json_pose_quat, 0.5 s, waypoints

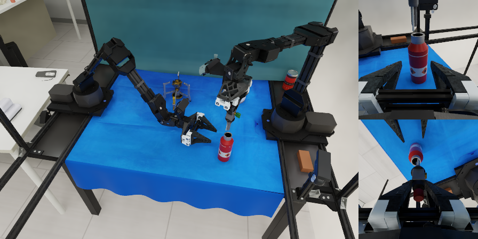R -207 -199 259, 1 -1 -100, 87 -49 2, 24. L -191 -142 102, -30 -95 1, -95 30 -1, 55. Camera -819 -128 792, 70 13 -70, 17 -99 -1
{"right": {"position": [-0.207, -0.199, 0.259], "rotation": [0.009, 0.863, 0.506, 0.003], "gripper": 0.024}, "left": {"position": [-0.191, -0.142, 0.102], "rotation": [0.569, 0.413, -0.570, 0.425], "gripper": 0.055}}

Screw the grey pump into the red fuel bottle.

{"right": {"rotation": [0.008, 0.755, 0.656, 0.004], "gripper": 0.000}, "left": {"position": [-0.196, -0.155, 0.100], "rotation": [0.571, 0.413, -0.568, 0.425], "gripper": 0.056}}
